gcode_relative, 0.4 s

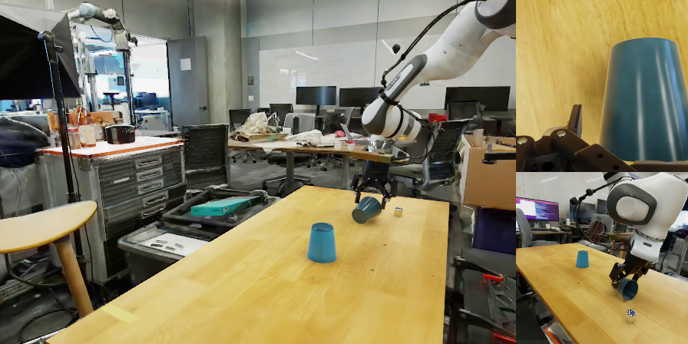R 482 -288 49, 9 31 -95, 97 -24 1, 88. Camera 246 815 406, 51 -84 -21, -86 -51 -2

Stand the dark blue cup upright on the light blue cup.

G91 G1 X-3.0 Y-0.1 Z-6.0 A14.4 B-3.4 C-0.5 S87.6
